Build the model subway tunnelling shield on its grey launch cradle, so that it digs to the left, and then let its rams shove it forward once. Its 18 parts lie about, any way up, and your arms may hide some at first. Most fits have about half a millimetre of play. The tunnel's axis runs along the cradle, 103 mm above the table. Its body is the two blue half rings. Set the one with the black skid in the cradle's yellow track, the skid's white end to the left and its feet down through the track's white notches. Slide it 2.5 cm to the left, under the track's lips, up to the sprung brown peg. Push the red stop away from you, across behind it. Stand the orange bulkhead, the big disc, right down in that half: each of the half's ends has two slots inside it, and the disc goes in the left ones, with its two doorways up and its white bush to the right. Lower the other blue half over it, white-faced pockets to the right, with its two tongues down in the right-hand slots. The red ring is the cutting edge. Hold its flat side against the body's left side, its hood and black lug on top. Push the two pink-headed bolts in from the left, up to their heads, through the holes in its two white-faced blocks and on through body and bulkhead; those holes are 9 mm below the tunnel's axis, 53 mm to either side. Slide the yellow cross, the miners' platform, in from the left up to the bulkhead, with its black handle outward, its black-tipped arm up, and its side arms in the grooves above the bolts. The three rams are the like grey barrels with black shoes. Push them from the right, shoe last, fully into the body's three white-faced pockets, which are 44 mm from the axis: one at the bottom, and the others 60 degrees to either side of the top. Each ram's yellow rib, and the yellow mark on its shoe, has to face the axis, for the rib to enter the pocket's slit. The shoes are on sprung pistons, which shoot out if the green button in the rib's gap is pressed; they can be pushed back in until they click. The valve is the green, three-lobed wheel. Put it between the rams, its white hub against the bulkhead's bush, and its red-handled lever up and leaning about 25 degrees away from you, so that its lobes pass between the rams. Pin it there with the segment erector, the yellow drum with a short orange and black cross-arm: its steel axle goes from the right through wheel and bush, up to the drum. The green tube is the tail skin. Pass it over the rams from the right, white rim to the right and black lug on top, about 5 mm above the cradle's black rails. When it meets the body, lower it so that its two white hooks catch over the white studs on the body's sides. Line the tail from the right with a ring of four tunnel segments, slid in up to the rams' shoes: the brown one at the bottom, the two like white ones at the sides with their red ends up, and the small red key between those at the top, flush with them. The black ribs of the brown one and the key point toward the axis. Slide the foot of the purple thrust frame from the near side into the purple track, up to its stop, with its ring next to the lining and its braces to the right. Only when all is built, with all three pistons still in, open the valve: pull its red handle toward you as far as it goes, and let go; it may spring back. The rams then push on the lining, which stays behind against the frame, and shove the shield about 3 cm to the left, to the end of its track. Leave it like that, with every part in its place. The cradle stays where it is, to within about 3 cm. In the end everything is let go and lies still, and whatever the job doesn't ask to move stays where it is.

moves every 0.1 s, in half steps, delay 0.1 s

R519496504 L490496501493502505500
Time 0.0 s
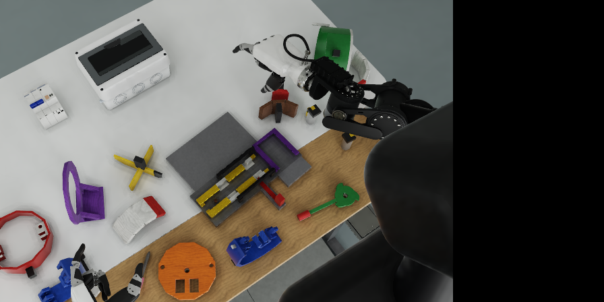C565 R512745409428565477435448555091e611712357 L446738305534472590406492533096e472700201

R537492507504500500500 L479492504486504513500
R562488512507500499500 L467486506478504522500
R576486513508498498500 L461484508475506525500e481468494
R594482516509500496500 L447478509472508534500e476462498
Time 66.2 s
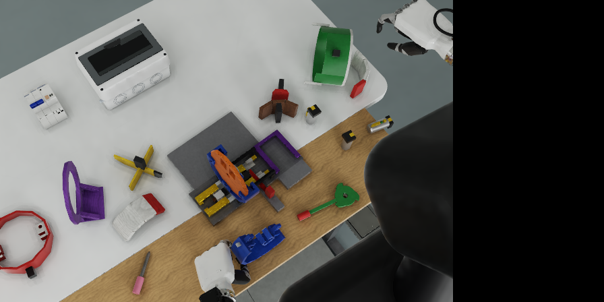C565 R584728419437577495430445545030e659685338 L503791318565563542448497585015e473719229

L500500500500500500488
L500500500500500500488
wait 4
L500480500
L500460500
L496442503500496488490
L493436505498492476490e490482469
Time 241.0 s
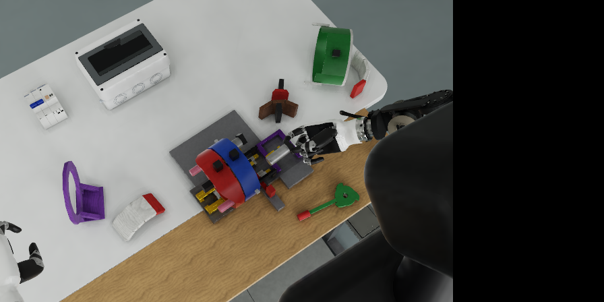C565 R534761371416451478452550572023e625697362 L409721309529561573433459561028e449659215

R476500482495500504490
R491500492
hold
hold
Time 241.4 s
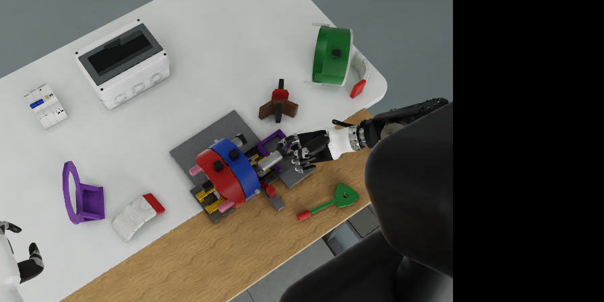C565 R531761368417448480451551570023e624700361 L409721309529561573433459561028e449659215

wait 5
R492500493499502502490
R485500487498502503490
R480498482497502505490
R479498484
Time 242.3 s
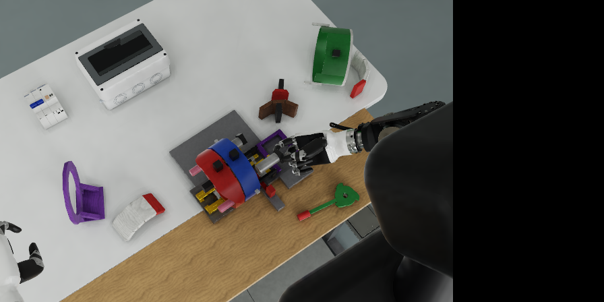C565 R529761367418446481450550571023e623702361 L409721309529561573433459561028e449659215

R485500487
R487500490
R490500494
R490498494
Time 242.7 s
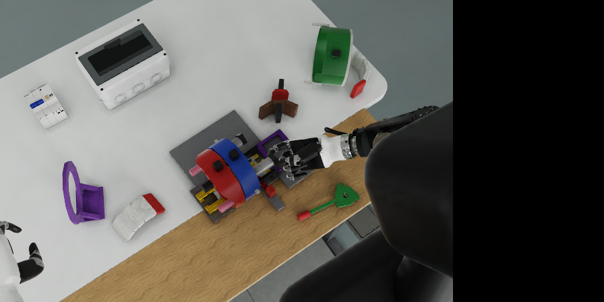C565 R526761364418445482450550571023e622703360 L409721309529561573433459561028e449659215

R491498492
R487498490
R491498492
R494498494
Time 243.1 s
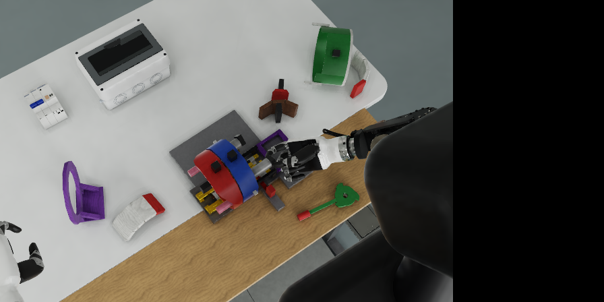C565 R525762364418445482451550571023e621703360 L409721309529561573433459561028e449659215

R497498496
hold
hold
hold
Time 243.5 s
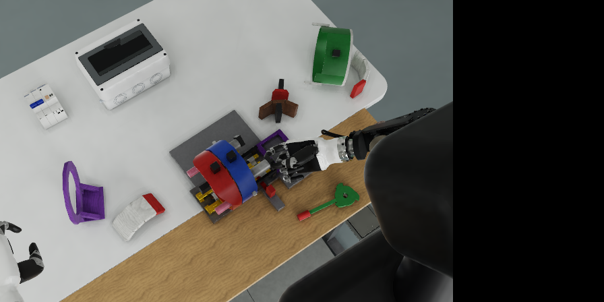C565 R524761363418445482450550571023e621703360 L409721309529561573433459561028e449659215

hold
hold
hold
hold
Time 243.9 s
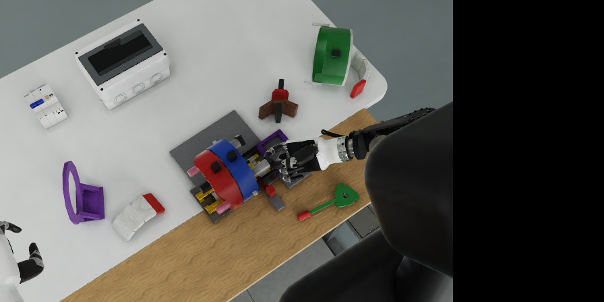C565 R524761363419445482450550571023e621703360 L409721309529561573433459561028e449659215

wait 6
R504500505
R509500508
R514500512
R515502513
R512502511
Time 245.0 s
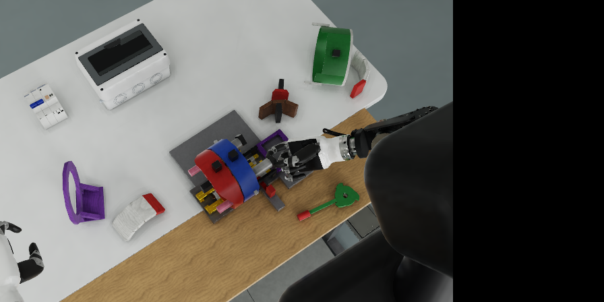C565 R526761364419445482450550570023e621703361 L409721309529561573433459561028e449659215

R506502506
R503502504
R503502504
hold
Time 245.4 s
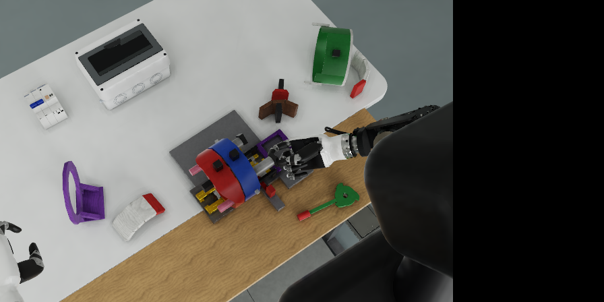C565 R527761365419445482450550570023e622703361 L409721309529561573433459561028e449659215

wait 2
R502498501
R500494500
R497496496
R493496496
R490498494
R488496493
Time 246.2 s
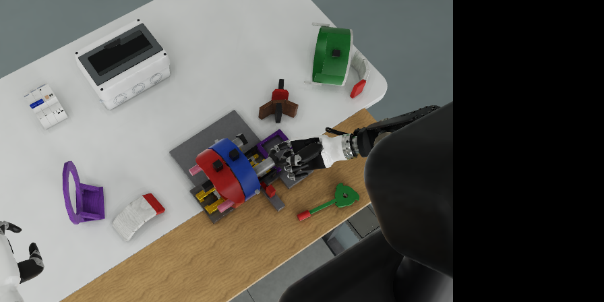C565 R527761364418445482451551571023e622702361 L409721309529561573433459561028e449659215

R488496493
R486496492
R490496494
R496498495
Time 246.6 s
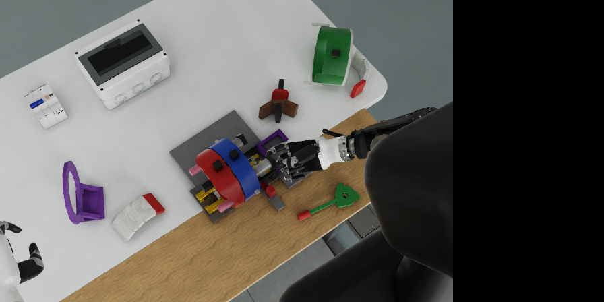C565 R525761363418445482451550571023e621703361 L409721309529561573433459561028e449659215

hold
hold
R498498499
R498498499
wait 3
R497498496497500501509
R497498494494500499500
R495500493495500497500
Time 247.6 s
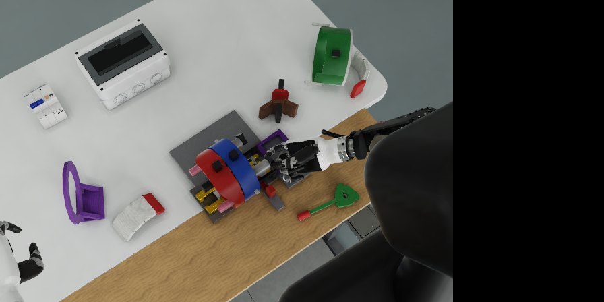C565 R524761363418445483451551570023e621703361 L409721309529561573433459561028e449659215

R495502493495500497500
R492502493500498500500
R491502492507498504500
R491500492510498506500
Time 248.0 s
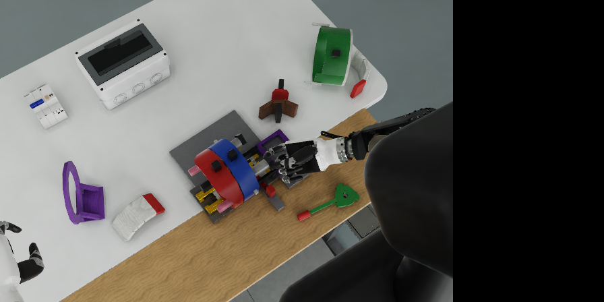C565 R523761362418445483451552570023e621703361 L409721309529561573433459561028e449659215

R496500495509500508500
R496500495503500504500
R495498493
R493498492495500497500
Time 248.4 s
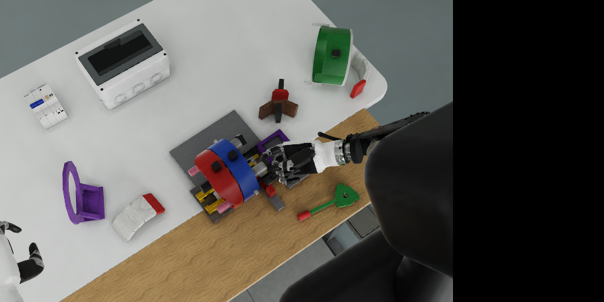C565 R522761362420443481449547572023e620705360 L409721309529561573433459561028e449659215

R491500491494500494500
R492500493494498494500
R495500497495498497500
R497500498500500500500
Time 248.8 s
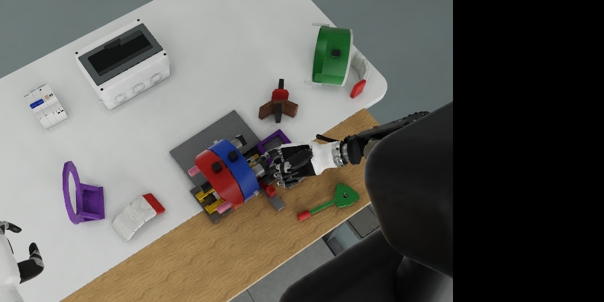C565 R521761360418445483451551570023e619704360 L409721309529561573433459561028e449659215

R497500498503500502500
hold
hold
hold
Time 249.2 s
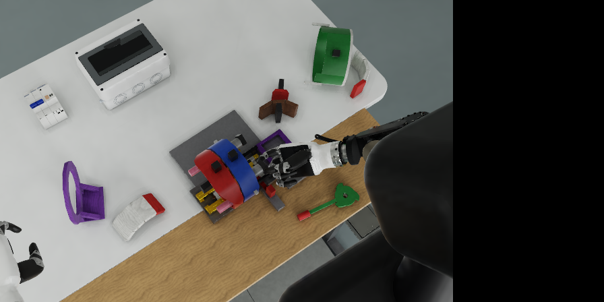C565 R520761360419445482450550571023e619704360 L409721309529561573433459561028e449659215

hold
hold
R500500500500500500520
R498500499500500500520
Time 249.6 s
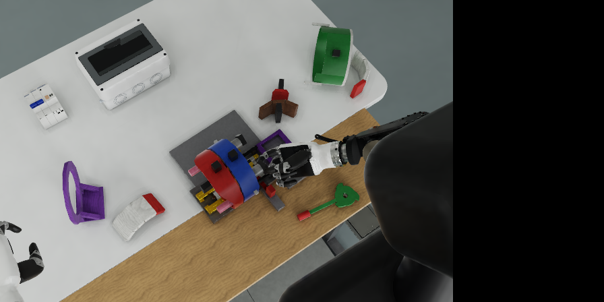C565 R520761360419445482450550571024e619705360 L409721309529561573433459561028e449659215

R498500499500500500511
R501500503500500500505
hold
hold
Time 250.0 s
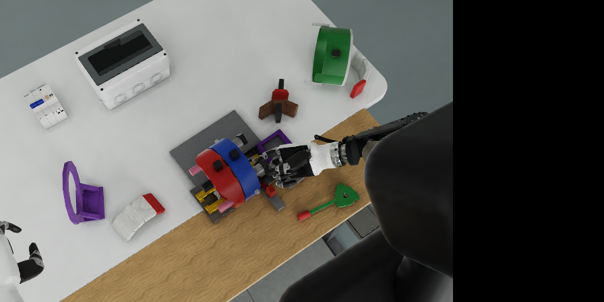C565 R520761360419444482450550571033e619705360 L409721309529561573433459561028e449659215

hold
hold
R517500514
R532498525
R549498535508496498500
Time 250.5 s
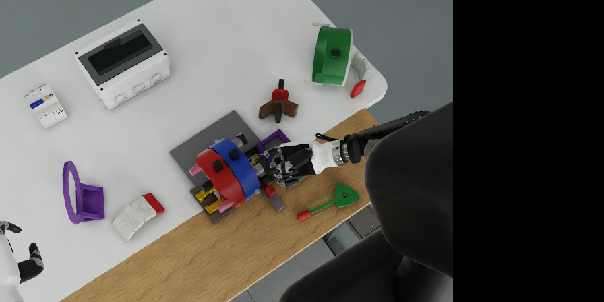C565 R522760361419444482450550570034e620704360 L409721309529561573433459561028e449659215

R557498534515490497500
R546500521531480494500
R530500503542472494500
R519498490548466497500
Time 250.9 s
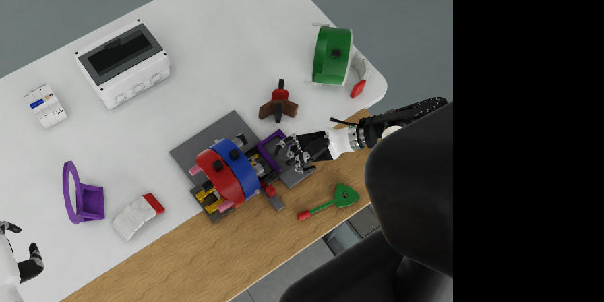C565 R532761366421451464443540572034e624699362 L409721309529561573433459561028e449659215

R518500485550462496500
R516502484549460498500
R514500483548460500500
R516502484547458501500
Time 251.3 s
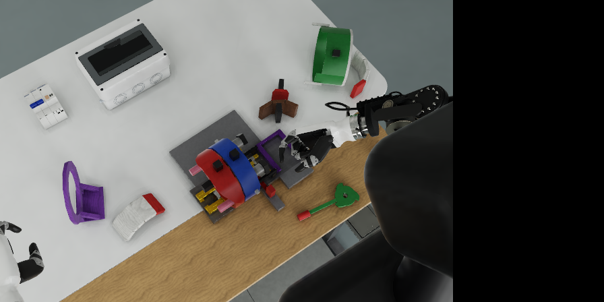C565 R536762362435472429424517563034e623694364 L409721309529561573433459561028e449659215

R516502484546456500500
R515504485545456502500
R512502484544456507500e495488504
R511504481543454506500e495492504
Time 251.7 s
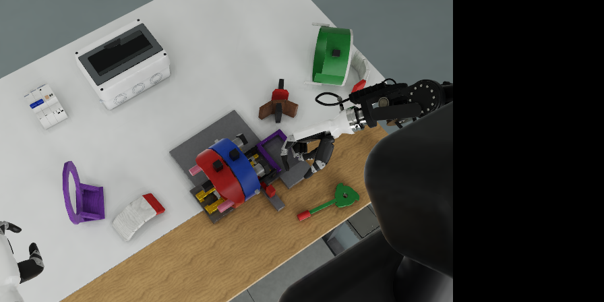C565 R540763359462500407407499538034e621690366 L409721309529561573433459561028e449659215

R512502479540454506500
R512504479540452506500
R511508476538450505500
R509510475537448504500
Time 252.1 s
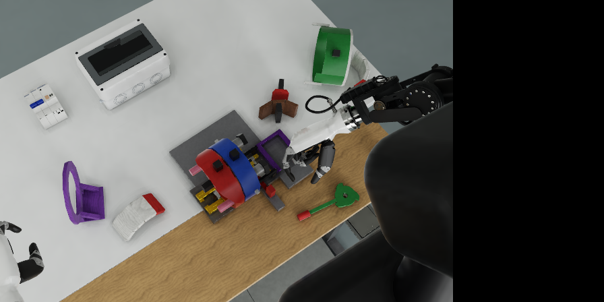C565 R543765355495529404401489502034e619687367 L409721309529561573433459561028e449659215

R510510474537448504500
R512510475537448504500
R514510478535446503500
R513510482535446503500
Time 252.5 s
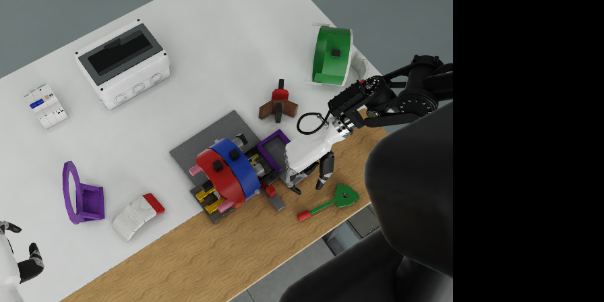C565 R546768352528554420408491462034e614683369 L409721309529561573433459561028e449659215

R512510484534446505500e479488504
R511510485531444506500e477488503
R508508486528444507500
R507508488526442507500
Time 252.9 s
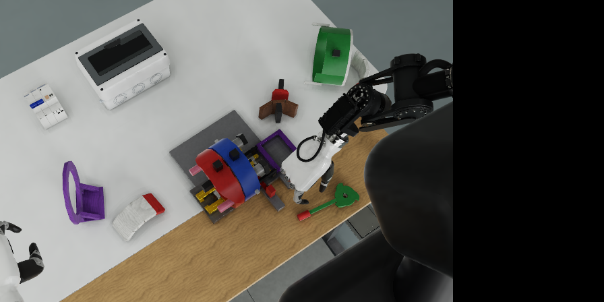C565 R548771350551571452430502429034e609681370 L409721309529561573433459561028e449659215

R507508488524440507500
R506510490520438505500
R506508490516438504500
R507512495514440503500e438476495
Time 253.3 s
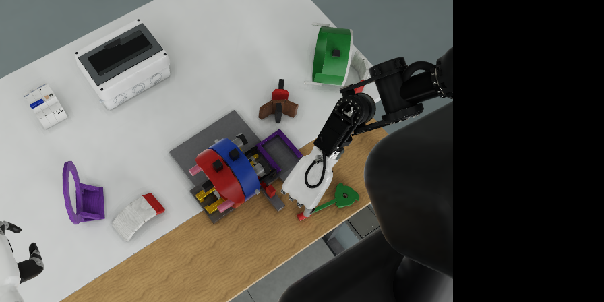C565 R550772348560579489466513407034e602678370 L409721309529561573433459561028e449659215

R509514496513442501500e433474492
R507516504514446499500
R507516504511450497500
R509520505508458498500
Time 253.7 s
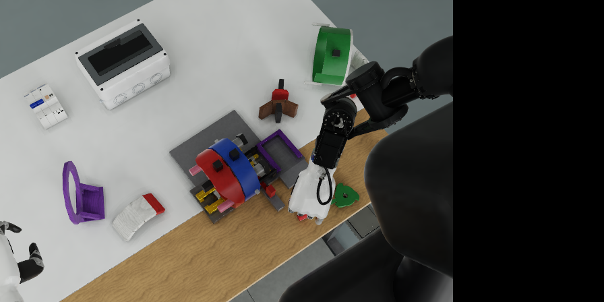C565 R551775348558579521505522403034e591675368 L409721309529561573433459561028e449659215

R509522505506464497500e447492484
R512530507505474496500e448494482
R510534510505480498500
R506522506503490499500
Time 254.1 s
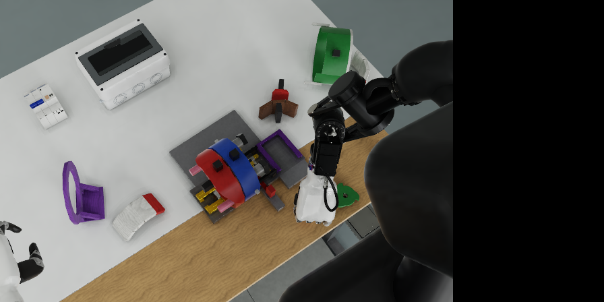C565 R552780350552577537527526407034e582675366 L409721309529561573433459561028e449659215

R505508498e489502496
hold
hold
hold
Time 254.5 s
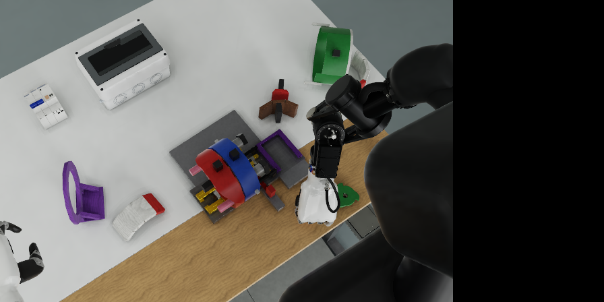C565 R553782350551577539529526408034e581676365 L409721309529561573433459561028e449659215

hold
R506514501500498500486
R509526505501498498486
R512532507501500498493
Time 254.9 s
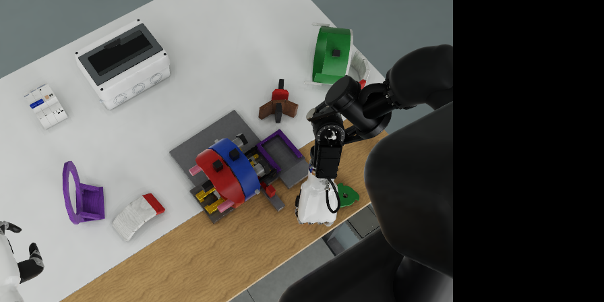C565 R553784350551577539530527408029e580677365 L409721309529561573433459561028e449659215

R511532504e475512488
R510526503e469504485
R506516506
R502508505
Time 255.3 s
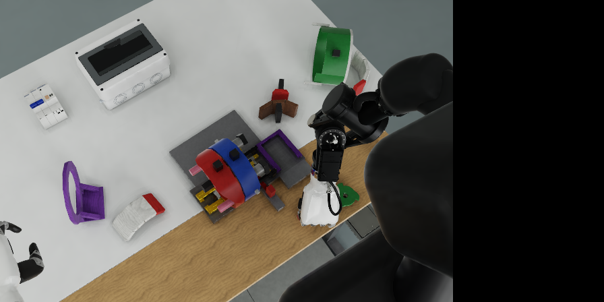C565 R555789351552576539530526408025e577679363 L409721309529561573433459561028e449659215

R502504501
hold
hold
R502500501500500500476
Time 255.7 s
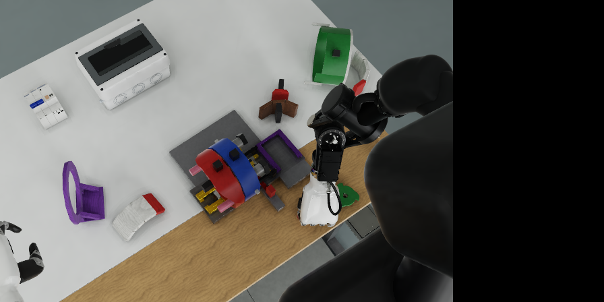C565 R555790351551576539530527408025e576680363 L409721309529561573433459561028e449659215

R502500501500500500476
hold
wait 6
R500480500 L518498508504506493500
R500462500 L537496516508512486500
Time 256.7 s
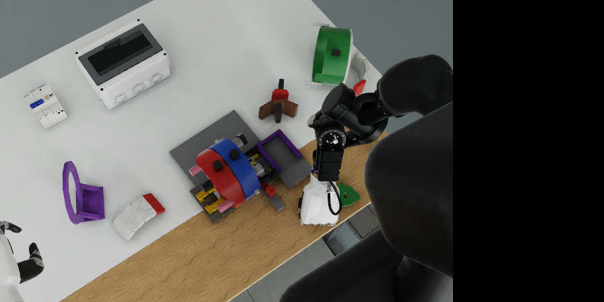C565 R556789351551576539530526408007e577678363 L410721309530560574433459562028e449659215

R491438504500502504496 L559494526511518476500
R484424505500502509496e506424501 L574490532512522470500
R464410507502506522496e518410501 L592484540513526464500
R448404507502510533496 L603480546516530459500
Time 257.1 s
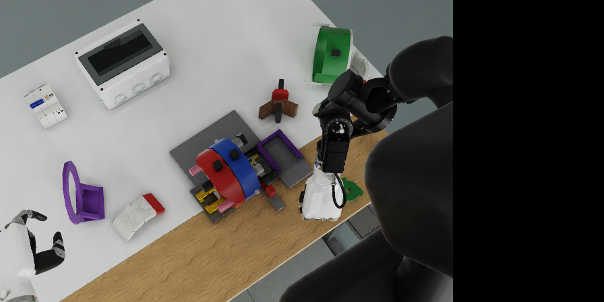C565 R554777351548579538528527408007e579668364 L422720315550548572434466567028e449661215

R435396505500512537496 L613476552518534455500
R431392505500510537496 L618476552517536452500
R429386504498508536496 L622472552516534454500
R433384506498504533496 L624468553518532455500
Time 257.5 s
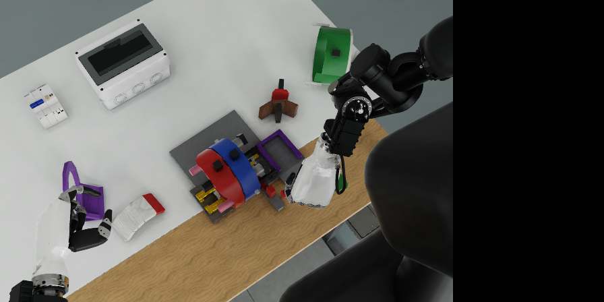C565 R542757351530589534514532406007e588652364 L445718325577520561443478579028e447669219

R433384508495504534496 L623468551518534455500e498584536
R436384508494504536496e568478501 L618470548519534453500e505592544
R441390508495506538496e570492505 L603480537514530455500
R442398509495506538496 L594478537514528459500
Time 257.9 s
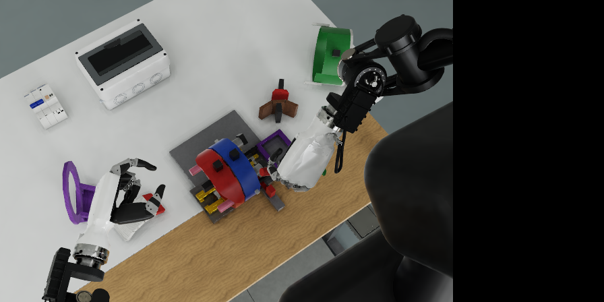C565 R529734352508595530504530405007e599645363 L470713336590487542456485589028e447683226

R445412504496504532496 L581474532513522468500
R443420500498502529496 L574476528510518474500
R445434496498500524496e514516508 L560476520506512485500e518544526
R448446494498498520496e508522511 L550478517505508491500e516536516
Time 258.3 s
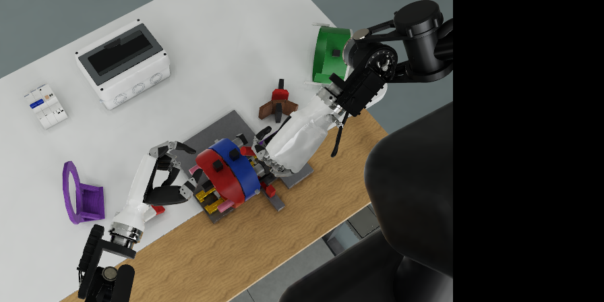C565 R518717352487595527495527404007e605643363 L486709342590467528466486593028e448694234

R460464494499500513496 L531492506501504494500
R465470492500498509496 L512500502
R481482494
R492494498e503508504
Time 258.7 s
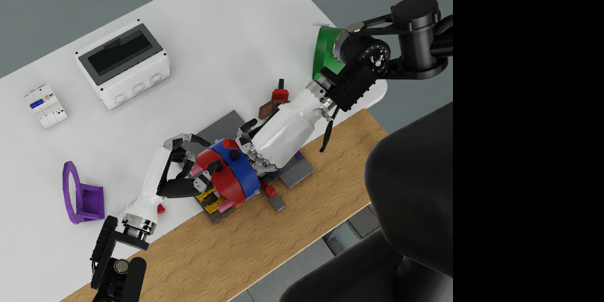C565 R510710351479594526494526404007e605646364 L491707343590463525468486594028e450698236

Re504508505
hold
hold
hold
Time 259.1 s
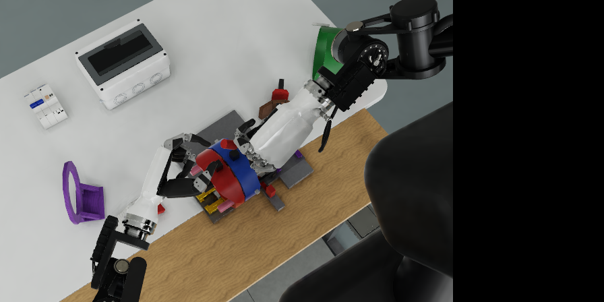C565 R510709351478594526494526404007e604647365 L491707344590463525468486594028e450698236

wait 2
L512494507493502501500
L525488512485506498500
L533478511491506500500
L535480508
L528484507
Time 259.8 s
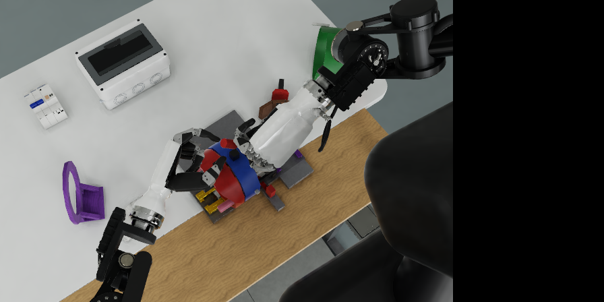C565 R510709351478594526494526404007e604647365 L495706345590465526470493595028e449697238

L525486505
L514490503
L506494501
L502496501
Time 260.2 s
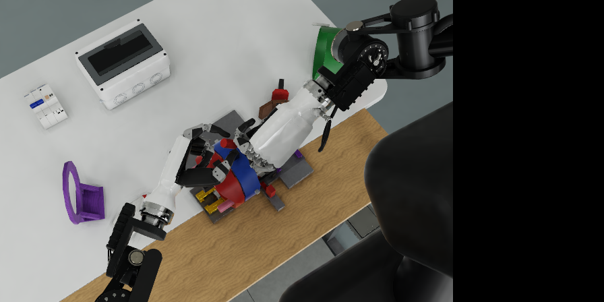C565 R510709351478594526494526404007e604647365 L499704346590465525470493595028e450698239

hold
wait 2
L503498499502500501471
L501498498500500500471
L501500498500500500489
